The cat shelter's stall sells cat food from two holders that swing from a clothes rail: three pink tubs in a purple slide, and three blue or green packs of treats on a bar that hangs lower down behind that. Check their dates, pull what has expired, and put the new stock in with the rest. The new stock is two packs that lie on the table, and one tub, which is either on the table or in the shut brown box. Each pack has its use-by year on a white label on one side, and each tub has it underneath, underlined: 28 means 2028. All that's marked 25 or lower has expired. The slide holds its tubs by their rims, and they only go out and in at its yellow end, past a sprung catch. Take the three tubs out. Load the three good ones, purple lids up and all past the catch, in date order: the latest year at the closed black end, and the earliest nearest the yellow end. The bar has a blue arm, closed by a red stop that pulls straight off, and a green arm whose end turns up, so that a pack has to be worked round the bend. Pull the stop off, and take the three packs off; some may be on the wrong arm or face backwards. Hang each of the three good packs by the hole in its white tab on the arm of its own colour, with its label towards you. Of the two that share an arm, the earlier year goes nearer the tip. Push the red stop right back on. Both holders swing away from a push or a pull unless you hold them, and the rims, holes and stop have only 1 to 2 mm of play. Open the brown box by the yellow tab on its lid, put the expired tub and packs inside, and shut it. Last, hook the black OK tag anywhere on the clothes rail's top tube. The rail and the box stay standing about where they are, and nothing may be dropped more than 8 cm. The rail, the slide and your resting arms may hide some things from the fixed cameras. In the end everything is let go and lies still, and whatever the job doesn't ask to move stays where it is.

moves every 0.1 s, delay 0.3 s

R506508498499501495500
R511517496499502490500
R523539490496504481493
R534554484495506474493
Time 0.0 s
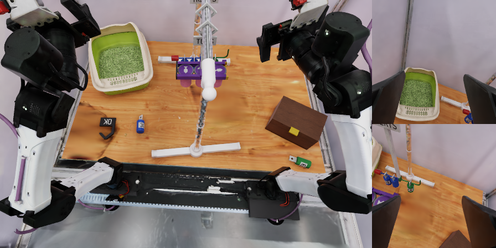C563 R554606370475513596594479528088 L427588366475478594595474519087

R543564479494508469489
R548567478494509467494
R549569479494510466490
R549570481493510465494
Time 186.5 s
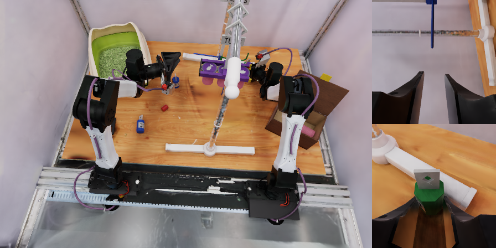C563 R570728445455518587589501546031 L492680415595505532495600498031

hold
hold
hold
hold
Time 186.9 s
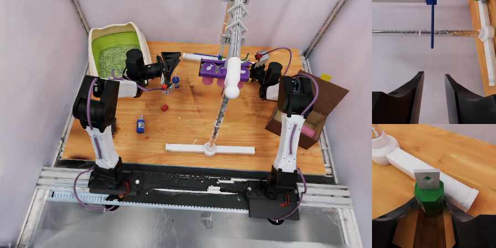C563 R570728446455518587589501546031 L492680415595505532495600498031

R501500500501500500524
R501500500501500500524
R501499500501500499521
R506495502
R507495502
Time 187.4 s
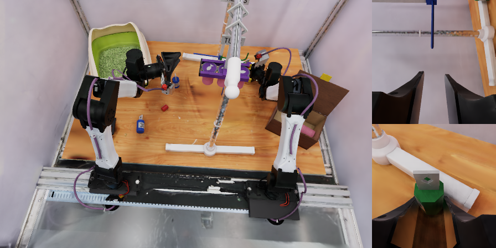C563 R568729445453519586588502548052 L492680415595505532495600498031

R507495502
R506496501
R507491496
R507487491
R508481484502500500500
R509474477
R508464475504499502500
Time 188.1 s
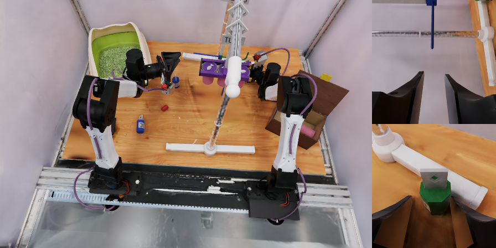C563 R568729445453518586588501548054 L492680415595505532495600498031

R506455476506498502500
R487440470511495506500
R469429463514492509500
R446425453517487512500
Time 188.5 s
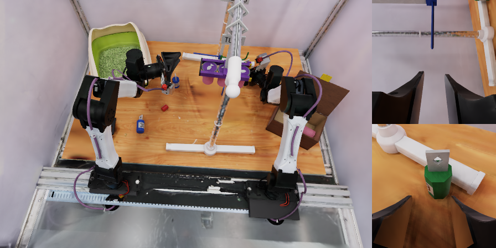C563 R570727437455521587589503546054 L492680415595505532495600498031

R430424449518485514500
R418428445518482515500
R417433443516482515500
R434445451512485512500
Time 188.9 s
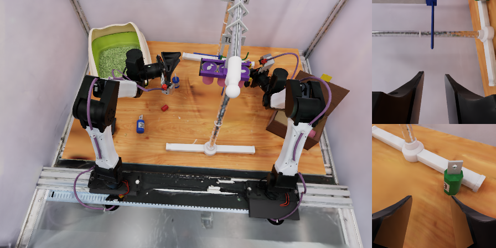C563 R562712426450510586587504550054 L492680415595505532495600498031

R449456459510488509500
R472468475507493507500
R487477486505497505500
R496484492503498504500
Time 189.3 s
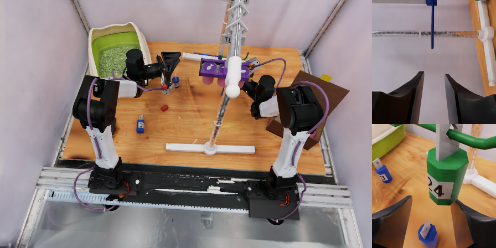C563 R540701413436498577577506564054 L492680415595505532495600498031

R498485493503499503500
R498486493503499503500
R498486493503499503500
R498487494503499502500
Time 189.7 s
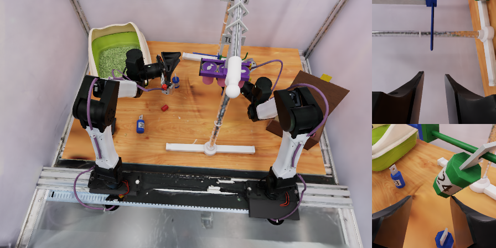C563 R535697410434494575575506566054 L492680415595505532495600498031

R498490496502499502500
R497495498
R498500499
R498503499
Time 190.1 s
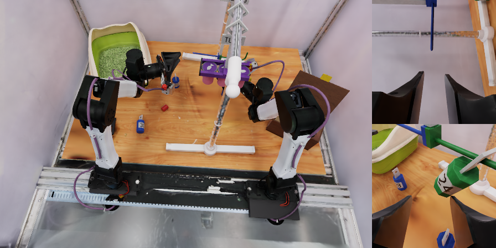C563 R536695408434491575574506567054 L492680415595505532495600498031

R499503500
R500503500
R500503500
R500503500
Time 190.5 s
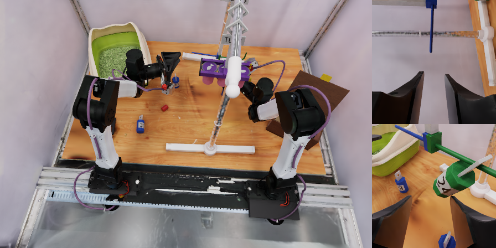C563 R535693408434490574574506567054 L492680415595505532495600498031

R500503500
R500503500
R499502500
R500502500
R501502498500499499500 L497513492490497502500
R502501496501499500500 L494527485480494504500
R507503492 L489543459464490508505
R511503489502499500500 L485559436451487511505
R516504488 L485566416442485512509
R518503488503498500500 L485567408439484512506
R520508486501497497500 L483570406437483512510
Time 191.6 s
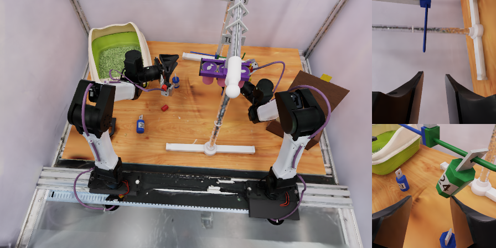C563 R535695406433491574573507568054 L488684407591517538491597479036

R518514483498496495500 L481572405436482513506
R517526469493490488500 L481572404435482513509
R517532457489485481500 L481568402436482513506
R521534442487480475500 L481564402438482513510
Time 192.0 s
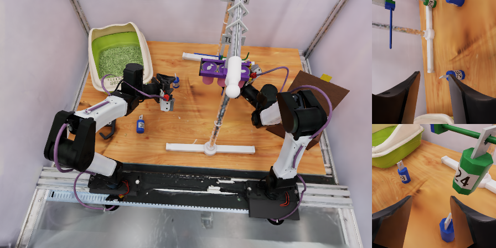C563 R539698402432492573573507568054 L486691385585538537488581443045

R522535431484476471500 L482560402439482513506
R522535423483474470500 L485553413447485511508
R522537417481474469500 L487547423453488510505
R524537414480473468505 L489536446467492508500
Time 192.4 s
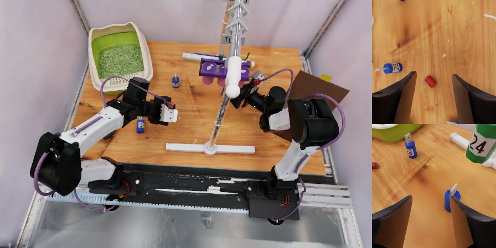C563 R545703391425509565566502575054 L483704360576561522491543410055

R528529413482472466505 L493525464478495506500
R531518416485470464500 L495517478487497504500
R534511415486469462500 L496514484491499503500
R536512413485468460500 L496513486492499502500
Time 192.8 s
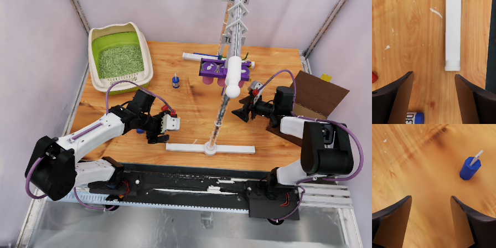C563 R552711373421538548551496586058 L480714341569572504498508400062

R539515412483469459500 L496512487492500502500
R538516414482471460500 L496512487492500502500
R535515419482473463500 L497510489493500502500
R524511438486479474500 L498508491494500501500
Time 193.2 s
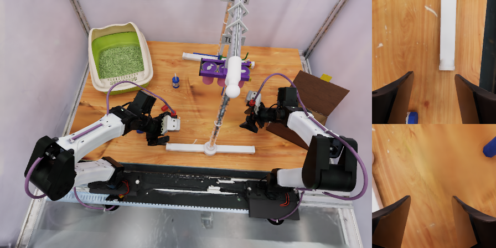C563 R558712360427560532533490594058 L480714340569573504499506400062

R514506455490484482500 L500505494496500500500
R508503471492490490500 L501502496
R505502480493494495500 L502499498
R503502484493496498500 L503498499
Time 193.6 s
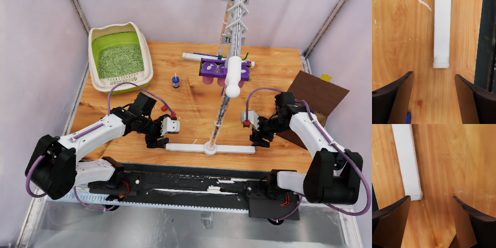C563 R567715341447584509507494600058 L479717337567575501500501400062

R502501486494497499500 L502498500
R501501487494498499500 L502499500
R501501488494498500500
R501501489495499500500
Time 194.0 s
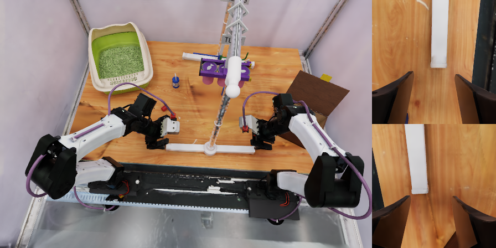C563 R567715340450587507503494600058 L479717336567574500500499400062

R500500492496499500500
R500500496
L501499502
hold
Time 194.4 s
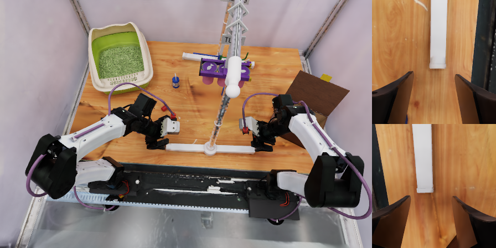C563 R568715337451587503501497600058 L479717336567574499500499400062

R500499503
R500498503
R500498503 L500499502
R499498503 L500498502
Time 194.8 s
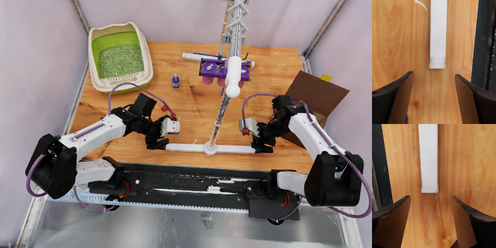C563 R568715336451587501501500600058 L479717336567574499500499400062

R499498503 L500499501
R499498503 L500499501
R500498503 L500499501
R500499502
L501499501
L500499501
hold
R498503504502501501500 L504501504502500499500
R497507506503502501500 L507502507504499498500
R493516505503503501500 L511511506504499498500
R489525501502503501500 L513521502502498498500
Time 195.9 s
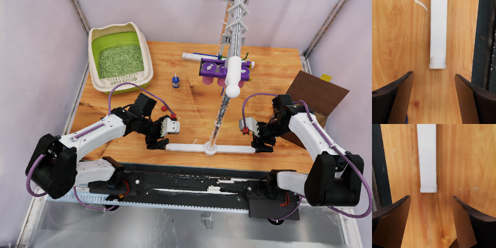C563 R568715336451587501501499600058 L479717336567574499500499400062

R487531494 L512530498
R487532492 L510530498499498501500
R490528495499502500500 L509525502501497502500
R492526495 L508521504501497502500
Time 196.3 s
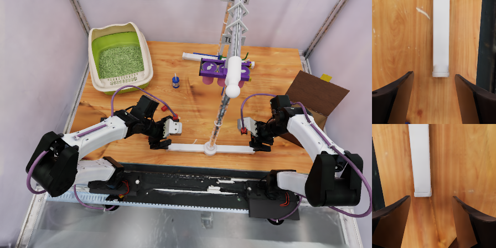C563 R565719337451587504501496600058 L483721336570571499498501400062

R494522493497501500500 L503518502501497503500
R497520490496501499500 L500517500499497504500
R499515491496501499500 L497513500500497504500
R500512491497501499500 L496510500500497503500
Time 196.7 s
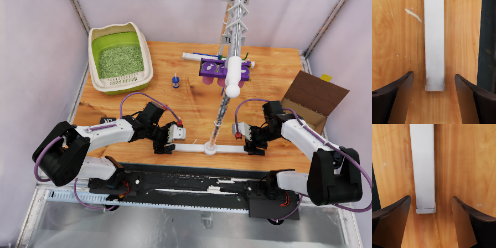C563 R562725337450586504501496600058 L486727335570572498497500400062

R500509491 L495508501500497503500
R500509491 L495507501500497503500
R501509490497501499500 L495506501500497503500
R501509490497501499500 L495506501500497503500
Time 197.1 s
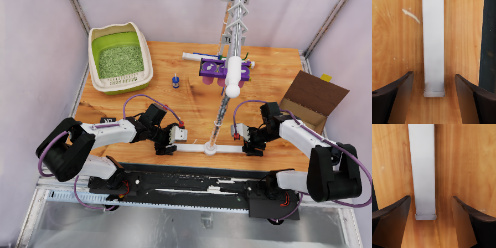C563 R562727337450586504501497600058 L487729334570572497497500400062

R501507491 L495506500500498503500
R501504496 L496505500
L498503500
hold
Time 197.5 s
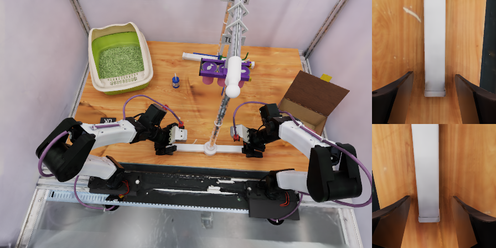C563 R562729335450587502502499600058 L486730335569573499498500400062

hold
hold
hold
R500500499500500500460 L500500499500500500460
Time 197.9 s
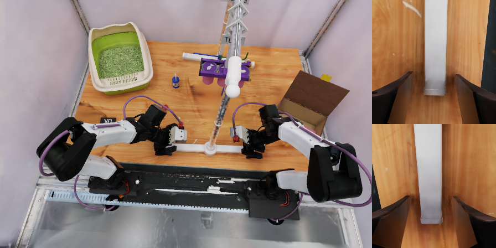C563 R562729335451587502502499600058 L486730335567574499499500400062

R500500499500500500460 L500500499499500500460
R500500499500500500466 L500500499499500500463
R500500499499500500486 L500499500500500500483
R500500499500500500486 L500499500500500500483
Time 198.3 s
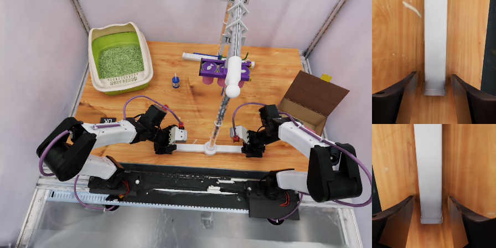C563 R562729335451587502502499600029 L486731335567574499499500400030

R500500499500500500486 L500499500500500500483
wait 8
R500500500
R499500500 L499500500
R498500501 L498500500
R498500501 L498500499
R496500502 L496500499
R495500503 L495500498
R494500503500499500490 L494500498500499500490
R493500505 L493500497
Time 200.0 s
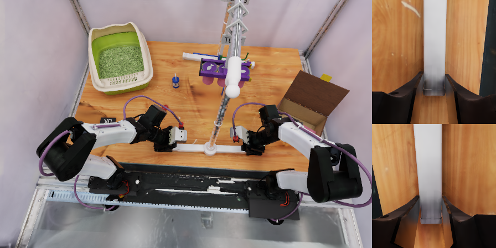C563 R562729334451587502502499600029 L486731335567574499499500400030

R491500506500498501490 L491500496500498500490
R490499508 L490500496
R488499509501497501490 L489500496499497500490
R488499510501497501490 L488500497499497500490
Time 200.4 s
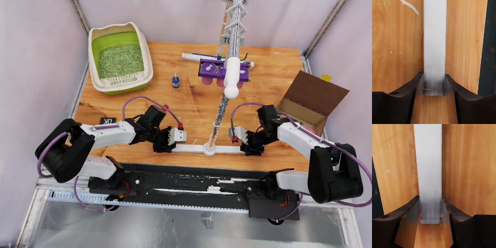C563 R561729334451587501501500600028 L484731334567574499499500400030

R487499511501497501490 L488500497499497500490
R500500500500500500490 L500500500500500500490
R500500500 L500500500
R503500499
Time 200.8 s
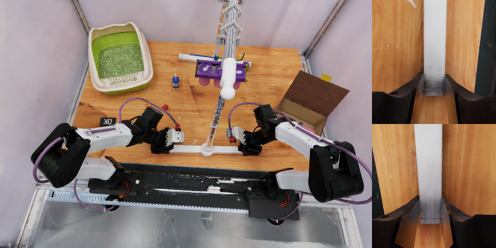C563 R559729334451587500500500600028 L482730333567574500501500400030

R502500499 L501500502
R502500500 L501500502
R502500500 L501499502
R502500500 L501500502
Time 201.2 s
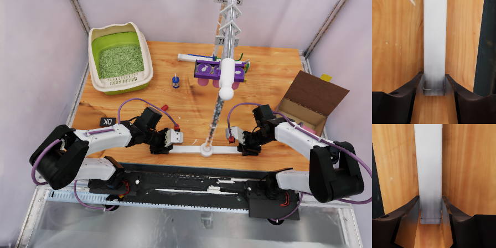C563 R558729334451587500499500600028 L482731332567574501501500400030

R502500500 L501500502
L501500502
L501500502
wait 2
R500500501 L500500501
R499500502 L500500501500499499490
R499500502 L499499500
R498500502500499500490
